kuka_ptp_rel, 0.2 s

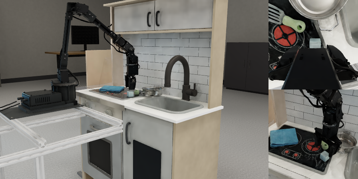R joints -18 9 29 1 51 3, 271 -86 51, 1 0 -100, -38 -93 -1, 54. Camera -442 -958 249, 64 75 -19, 76 -65 0

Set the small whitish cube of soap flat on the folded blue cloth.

PTP_REL {A1 -0.05, A2 1.30, A3 0.65, A4 0.05, A5 -1.93, A6 -0.14}
GRIP(55.6)
